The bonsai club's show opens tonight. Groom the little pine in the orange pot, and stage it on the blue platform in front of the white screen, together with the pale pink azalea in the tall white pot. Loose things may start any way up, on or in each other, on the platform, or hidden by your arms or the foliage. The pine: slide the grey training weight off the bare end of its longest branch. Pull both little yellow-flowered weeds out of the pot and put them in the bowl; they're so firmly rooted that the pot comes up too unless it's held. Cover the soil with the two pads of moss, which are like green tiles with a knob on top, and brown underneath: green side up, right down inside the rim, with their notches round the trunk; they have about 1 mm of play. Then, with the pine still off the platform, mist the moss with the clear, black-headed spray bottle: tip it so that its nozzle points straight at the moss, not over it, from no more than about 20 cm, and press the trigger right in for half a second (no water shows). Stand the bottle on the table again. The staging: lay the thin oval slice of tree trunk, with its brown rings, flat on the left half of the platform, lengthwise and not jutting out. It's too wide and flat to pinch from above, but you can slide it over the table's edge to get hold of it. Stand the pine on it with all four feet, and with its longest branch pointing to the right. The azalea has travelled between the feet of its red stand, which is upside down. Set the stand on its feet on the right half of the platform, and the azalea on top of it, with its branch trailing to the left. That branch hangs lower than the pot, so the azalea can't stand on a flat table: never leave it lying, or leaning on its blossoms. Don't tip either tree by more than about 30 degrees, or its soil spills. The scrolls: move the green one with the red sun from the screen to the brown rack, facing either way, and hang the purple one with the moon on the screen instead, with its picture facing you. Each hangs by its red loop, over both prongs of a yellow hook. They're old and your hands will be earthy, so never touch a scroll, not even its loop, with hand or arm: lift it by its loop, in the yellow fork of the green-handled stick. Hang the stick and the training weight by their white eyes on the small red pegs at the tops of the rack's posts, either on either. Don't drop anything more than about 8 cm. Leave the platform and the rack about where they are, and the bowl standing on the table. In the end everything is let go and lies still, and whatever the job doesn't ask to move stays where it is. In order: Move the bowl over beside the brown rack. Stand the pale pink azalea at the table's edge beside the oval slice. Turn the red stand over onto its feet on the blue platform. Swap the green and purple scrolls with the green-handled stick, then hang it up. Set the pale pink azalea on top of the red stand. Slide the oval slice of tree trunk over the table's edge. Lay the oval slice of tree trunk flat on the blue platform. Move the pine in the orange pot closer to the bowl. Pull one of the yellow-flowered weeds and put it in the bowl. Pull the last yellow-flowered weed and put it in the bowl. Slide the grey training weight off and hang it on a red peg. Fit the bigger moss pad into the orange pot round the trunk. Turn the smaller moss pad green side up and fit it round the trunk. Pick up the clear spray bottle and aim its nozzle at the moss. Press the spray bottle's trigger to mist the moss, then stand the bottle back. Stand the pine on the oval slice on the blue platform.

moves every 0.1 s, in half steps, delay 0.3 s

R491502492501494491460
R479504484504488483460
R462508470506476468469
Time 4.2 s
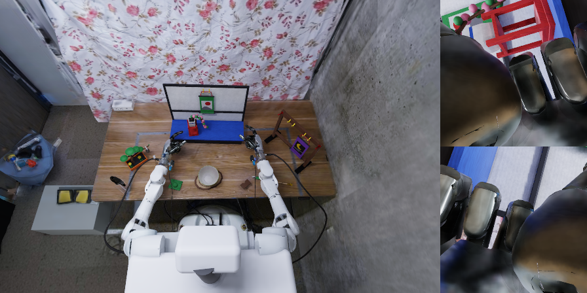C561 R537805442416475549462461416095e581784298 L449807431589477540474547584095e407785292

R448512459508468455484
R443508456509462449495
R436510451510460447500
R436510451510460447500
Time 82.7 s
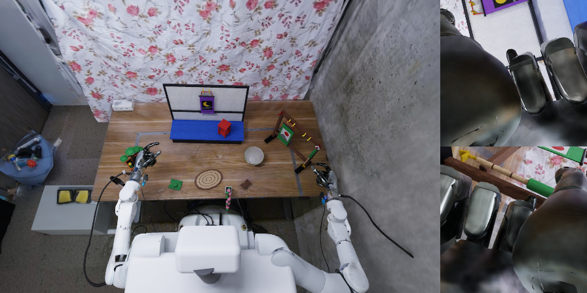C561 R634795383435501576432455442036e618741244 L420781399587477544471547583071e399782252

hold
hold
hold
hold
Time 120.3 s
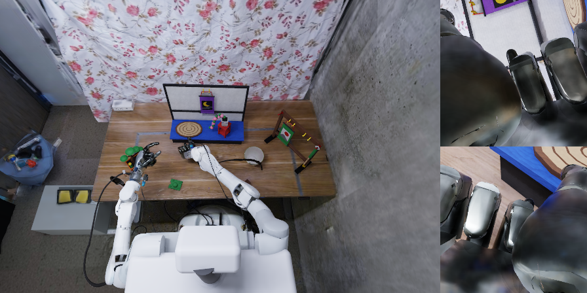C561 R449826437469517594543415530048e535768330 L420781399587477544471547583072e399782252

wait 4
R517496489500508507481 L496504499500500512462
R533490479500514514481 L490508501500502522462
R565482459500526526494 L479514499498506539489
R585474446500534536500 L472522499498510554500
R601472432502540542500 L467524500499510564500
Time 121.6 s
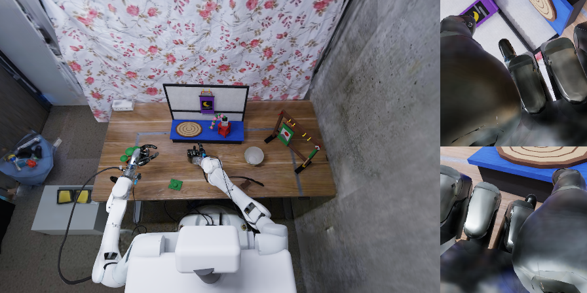C561 R466821428490511599567428515030e549784312 L416786399591512539459534585033e389775254

R621472424499546545500 L469524499501514568500
R621472424498544547500 L471524500502514566500
R622470426498546547500 L472526499502516566500
R616472432501544543500 L473528497504516567500
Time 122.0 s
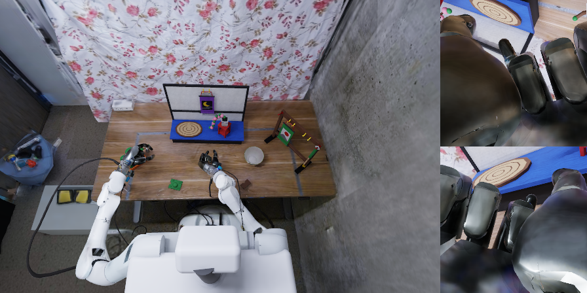C561 R489813413518511598588453489030e556794284 L408792399578554532455512589033e378764256

R568486458499524523500e480486425 L488514497503510540500e482462510
R568490461499524521500 L491518496501510539500
R544488476501518517500e495490461 L489514498500508529500e490478508
R540490478501514513500 L489516498500512536500
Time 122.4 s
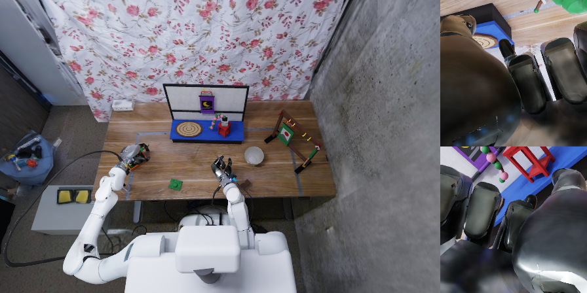C561 R512806399541521589591483462030e551793255 L401797399545585528464489592033e372753259

R522494488500506507500e507496485 L489514498501508527500e494484506
R512496496e516500498 L502508497499504509500e499494502
R521492490500508507500 L489518498502508530500
R520492491501508506500 L477526499505514555500
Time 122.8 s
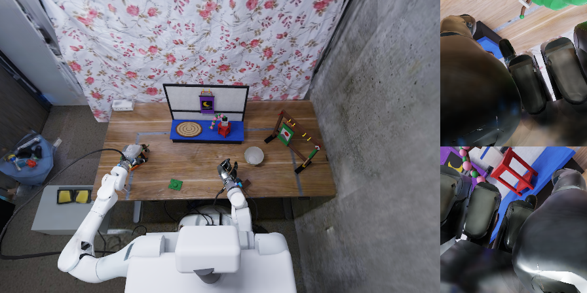C561 R521805393549526583587493451030e549791247 L398800399525593527473480594033e369747261

R512494496 L479530496505518563500
L480534494505520563500e498490511
L481538492505520563500e499502509
L479536496506518561500
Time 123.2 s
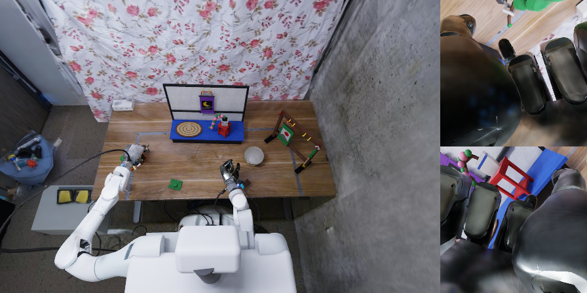C561 R524804391551528581585496448030e550790244 L393802400498595530488470595033e368743263

L477530499507520562500
L478532497505522563500e499500516
L473536497505522563500e503516509
L468532501507520559500
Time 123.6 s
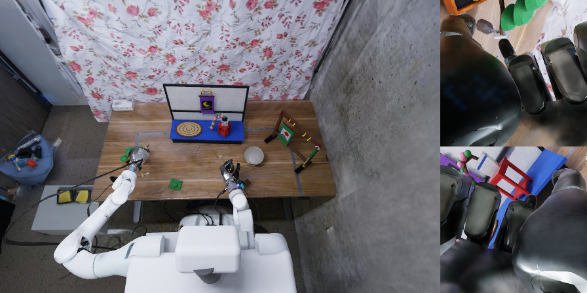C561 R524804391551528581585497447030e550790244 L388809400459583538516466593033e367741265

L466528502508520560500
L467524503508520558500e510536495
L469526504506520554500e513546487
L474524500504512538500
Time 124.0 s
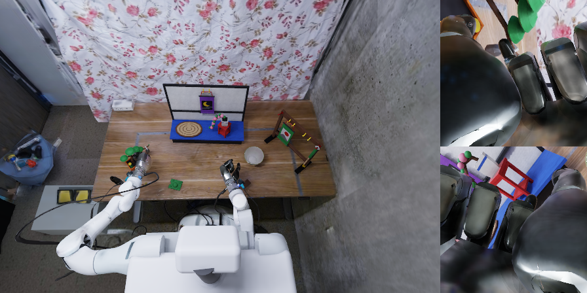C561 R525804391551528581585497447030e550790244 L382815399434555551546476586033e368742268

L482522498503508525500
L492508502502504511500
L494504501e505514492
Le505510492
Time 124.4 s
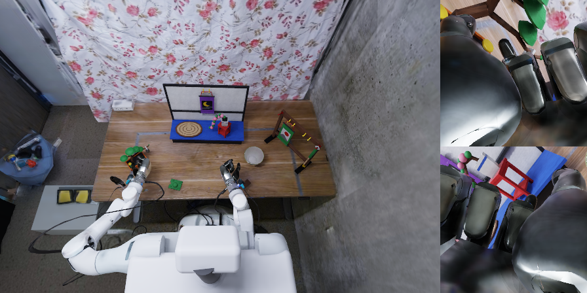C561 R525804391551528581585497447030e550790244 L377819399426527562563492578033e369748267

hold
L499502497
hold
hold
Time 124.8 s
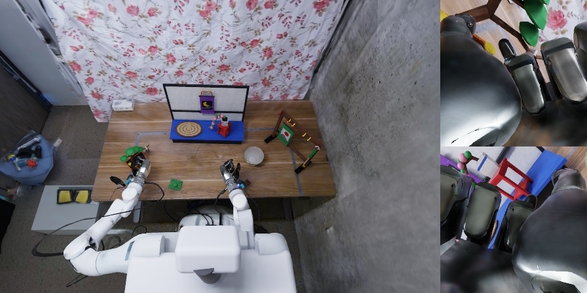C561 R525804391551528581585497447030e550790244 L377819400426525563564493577033e370750266

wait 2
L489502510
L479504517
L473506523
L473506523e513532502
L475506524e514532500
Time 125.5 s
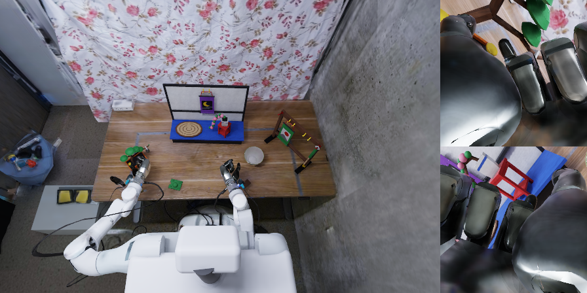C561 R525804391551528581585497447030e550790244 L375820400427525563564493577033e370751266

L473506523
L485500516
L496498507
hold
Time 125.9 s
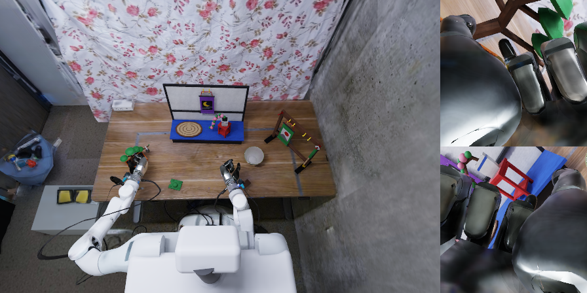C561 R525804391551528581585497447030e550790244 L370822404427525563564494577033e372755267

hold
L502500501502500501466
L502500501502500501466
L502498501500500500489
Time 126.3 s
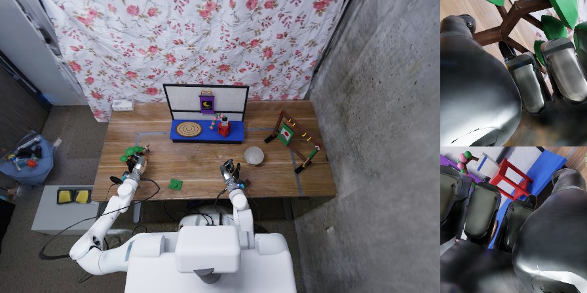C561 R525804391551528581585497447030e550790244 L369822406426525563563493577033e373756268

L500500500500500500489
L500500500500500500489
hold
hold
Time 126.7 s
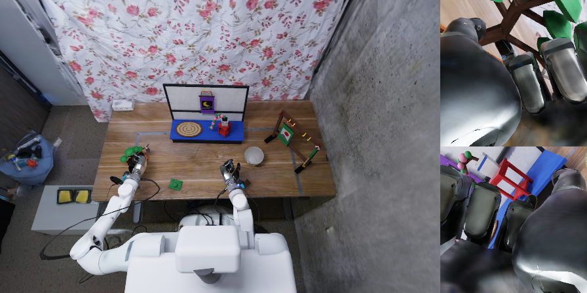C561 R525804391551528581585497447030e550790244 L369822406426525563563493577014e373756268

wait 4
L503480499
L504458501
L546456499501514503490
L585468493501524503490
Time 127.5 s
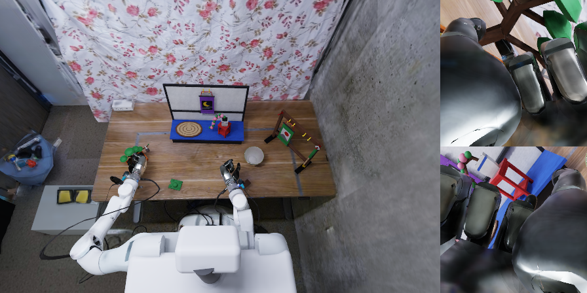C561 R525804391551528581585497447030e550790244 L369822406426525563563493577014e372755268

L613484488499528502490e498496484
L617484488501530503490e503504485
L617486488500528500490
L617490488499528502490
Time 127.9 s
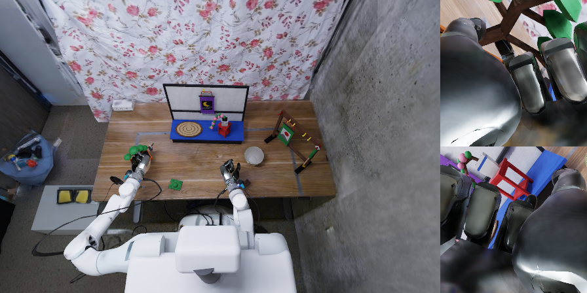C561 R525804391551528581585497447030e550790244 L380815405433524570571494570014e370750267

L621492490499530502490
L621490493499530502490e509522504
L619490494502530501490e513530506
L620492495503528499490
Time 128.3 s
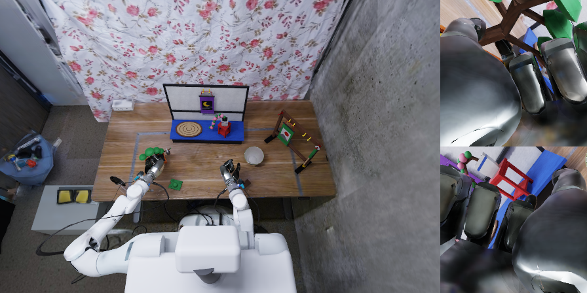C561 R525804391551528581585497447030e550790244 L404814402448524582584496555014e371751266

L619498496500528500490
L621496497500528500490
L620496499503528499490
L620500499503528499490
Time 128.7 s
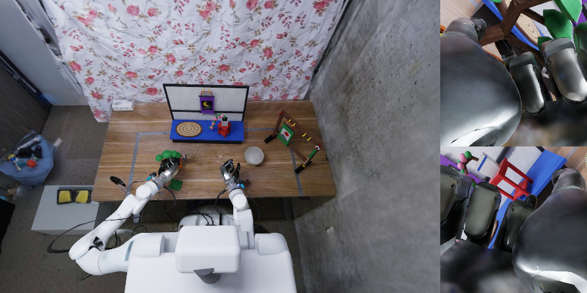C561 R525804391551528581585497447030e550790244 L428815400466524591593498535014e373756268

L617506500503528499490
L614506500503526499490
L586504503501520498490
L564500504501514498490
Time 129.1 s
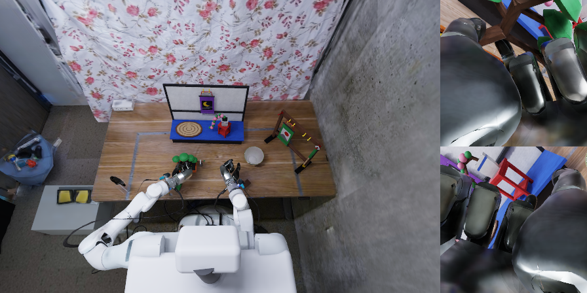C561 R525804391551528581585497447030e550790244 L452818397485524596599500515014e377763273

L531496508503506499490
L511496505
L501496503
L501496503
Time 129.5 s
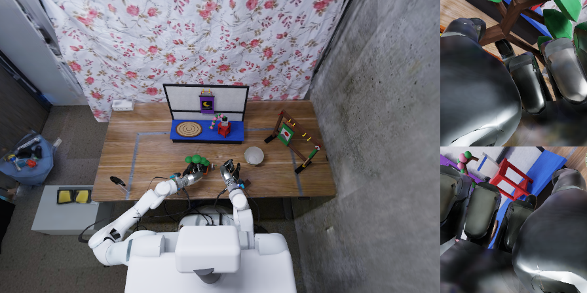C561 R525804391551528581585497447030e550790244 L467820397498524597600500502014e381769278

L502496501
L502496501
L502496501
hold
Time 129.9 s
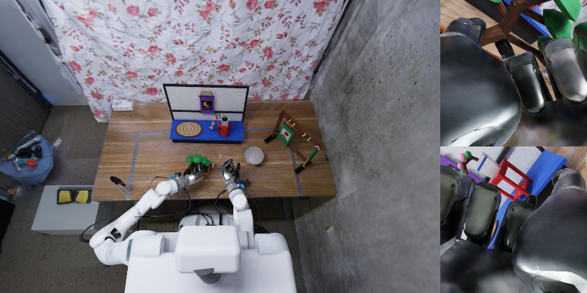C561 R525804391551528581585497447030e550790244 L468820397498524597600500502014e382769279

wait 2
L502508501499502502490
L502518501499504504490
L500522500
L498520499
L500512500
L498508499
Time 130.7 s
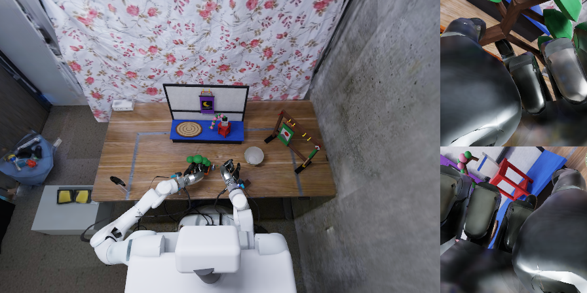C561 R525804391551528581585497447030e550790244 L468821397499524597600501500014e382770279

L498506499
L498506499
L498506499
L498506499
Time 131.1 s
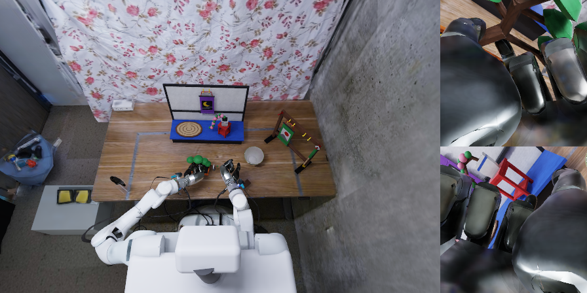C561 R525804391551528581585497447030e550790244 L469823397500523597600501500014e383770279

L498504499
L498504499
L498504499
L498504499
L498504499
L498504499
L498504499
L498504499500500500521
L498504499500500500521
L499502497500500500514
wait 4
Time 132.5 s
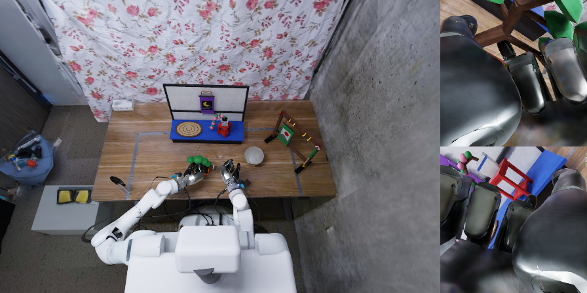C561 R525804391551528581585497447030e550790244 L468823398500523597600501500029e383770280

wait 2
L501496477
L501490455
L502486446
L498482448
L498486470
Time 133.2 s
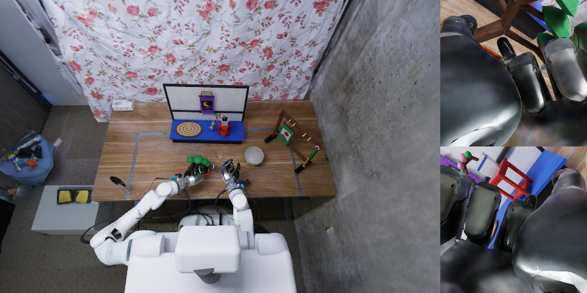C561 R525804391551528581585497447030e550790244 L468823394500524597600501500030e382769278

L499492490
L499490504
L499488509
L500492507
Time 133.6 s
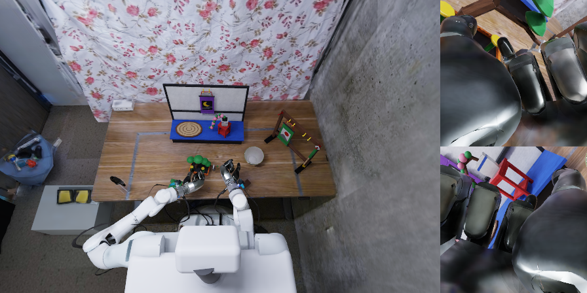C561 R525804391551528581585497447030e550790244 L469822386500524597600502500030e378765273

L499494504
L499496504
hold
hold
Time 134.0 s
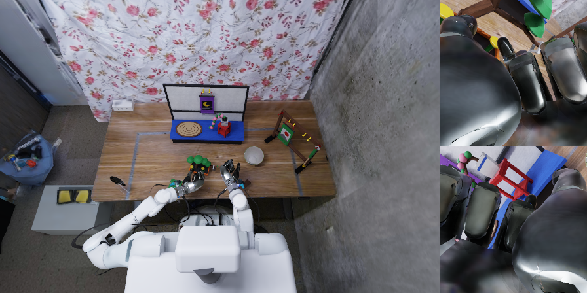C561 R525804391551528581585497447030e550790244 L469821386500524597600501500030e378765273

hold
hold
hold
L502490494492498495540
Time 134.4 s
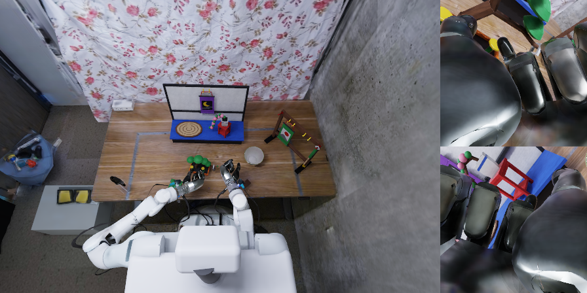C561 R525804391551528581585497447030e550790244 L468820386500523597600501500030e378765273

L502480487482496491540
L504454479470494483521
L507440474458490477507
L505420482452486478500
L501408491451484480500
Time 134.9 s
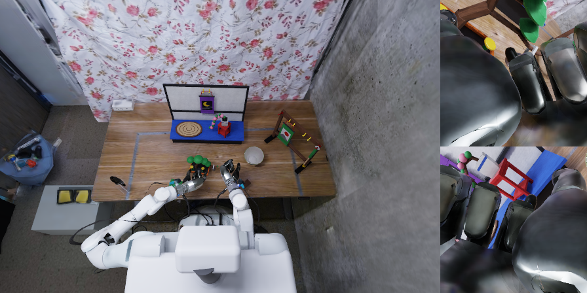C561 R525804391551528581585497447030e550790244 L469818385499534594600495503069e377763274

Re503500502 L498430506478490490500e495486530
R482502495497498501500 L495428523478486493500
R482502495e506504509 L498462506476490494500e508504539
R471498493494498501500 L494428534478486493500
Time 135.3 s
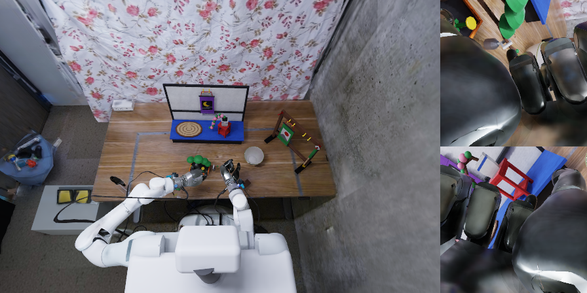C561 R525804391551528581585497447030e550790244 L470807379498565576597482517073e374758277

R482498495 L496456517477488495500
R486494500e509504508 L498464525e504498527
Re522504510 L501492506e499498504
R461502487494496501500 L503480521478488497500
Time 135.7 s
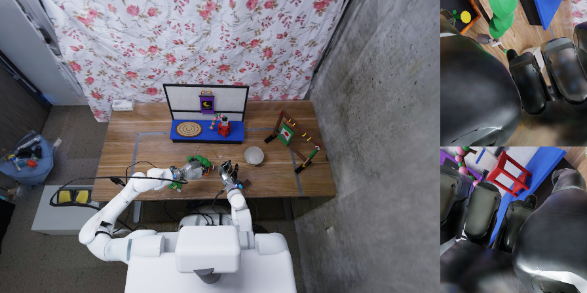C561 R522805390551530580585495448030e550791245 L469798380495579561594482530073e375758286

R461502487494496501500e502504511 L502480523478488497500e518500557
R473498494e514504511 L501472532e508498532
R461500487493496503500 L504470531481488497500
R461502487493494503500e498504513 L503480521478488497500e519492555
